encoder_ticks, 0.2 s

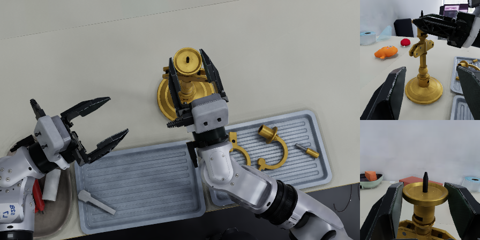R joints -40 -12 38 -10 17 12 -47, 375 -6 192, 97 11 22, 11 -99 1, 44. L joints -37 58 -23 18 -62 -10 -62, 319 122 159, 34 -94 0, -94 -34 1, 54. Camera 142 50 822, 22 -4 -97, -19 -98 0
1588,1913,2480,1936,2236,2184,1514,44,1632,2713,1781,2252,1346,1939,1347,54

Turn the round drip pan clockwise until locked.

1589,1915,2482,1938,2233,2183,1509,57,1632,2713,1781,2252,1346,1939,1347,56
